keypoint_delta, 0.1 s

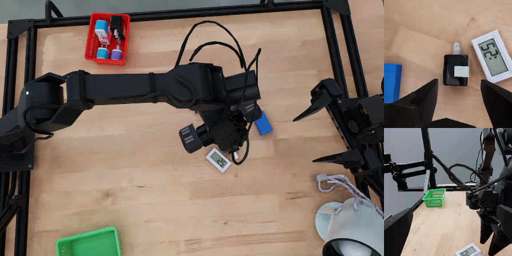R 220 502 88, -94 -2 -33, -33 8 94, 80. L 85 658 117, 34 89 -32, -88 18 -43, 39. Camera 722, 0 98 21, 100 0 0

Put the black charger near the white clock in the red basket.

R500500500500500500500500500 L501504488498508516506501518
